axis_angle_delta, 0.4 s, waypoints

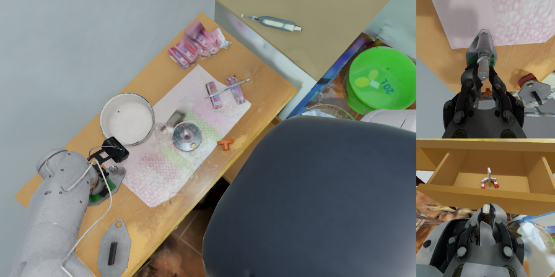R 52 -191 36, 91 3 -41, 3 -100 0, 15. L 473 155 154, -1 0 -100, -99 12 1, 12. Camera 198 25 1087, 12 -16 -98, -80 -59 0

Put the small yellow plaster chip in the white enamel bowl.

right position: -0.5 0.1 -0.1; rotation: -0.12 0.85 0.51 0.6; gripper: 0.0
left position: 0.2 -0.1 0.3; rotation: -0.38 -0.58 0.72 0.4; gripper: 0.5
